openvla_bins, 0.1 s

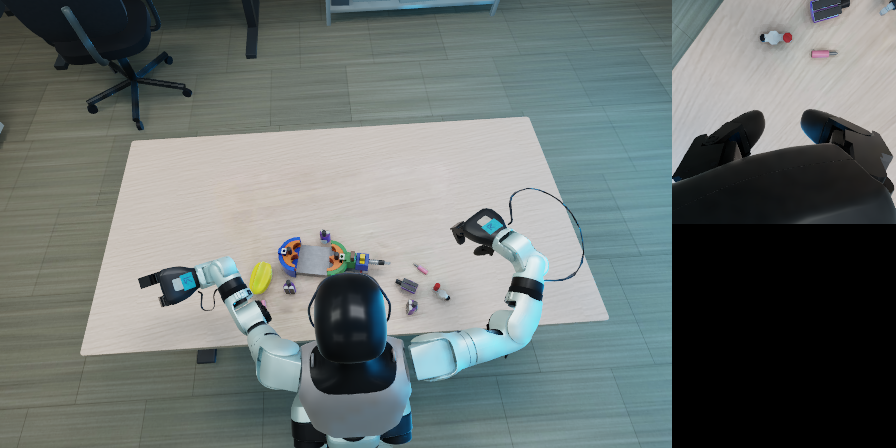R 333 56 963, 1 47 88, -75 -58 32, 30, tips -11 63 126, -11 100 124, -47 42 56. L -454 146 965, -80 11 59, -60 -5 -80, 26, tips 11 62 126, 11 97 129, 46 40 54. Camera 1105, -2 -47 -88

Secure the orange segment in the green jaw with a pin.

128 128 128 128 128 128 91 128 128 128 128 128 128 128 128 128 131 132 133 127 133 122 90 128 128 128 128 128 128 128 128 128
